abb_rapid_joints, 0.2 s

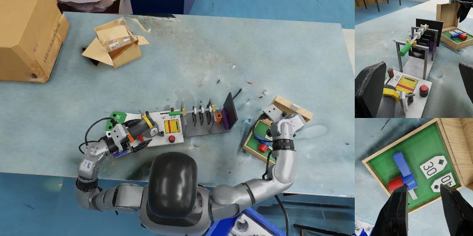R joints -71 -80 52 26 11 56 79, 297 -361 137, 18 -1 -98, 54 -83 10, 33. L joints -2 55 51 -45 -70 60 -43, 224 132 232, 56 -81 -17, -82 -57 0, 77. Camera -30 9 983, 38 1 -92, 8 -100 2
T_ROB_R: MoveAbsJ [-70.9,-80.0,52.1,25.9,10.7,55.7,78.9], vmax, fine, tool0;
T_ROB_R: g_MoveTo 33.1;
T_ROB_L: MoveAbsJ [-1.8,54.7,51.1,-44.8,-69.6,60.0,-42.6], vmax, fine, tool0;
T_ROB_L: g_MoveTo 77.4;

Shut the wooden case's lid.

T_ROB_R: MoveAbsJ [-71.4,-80.9,42.8,19.1,15.2,79.1,67.5], vmax, fine, tool0;
T_ROB_R: g_MoveTo 36.5;
T_ROB_L: g_MoveTo 79.6;
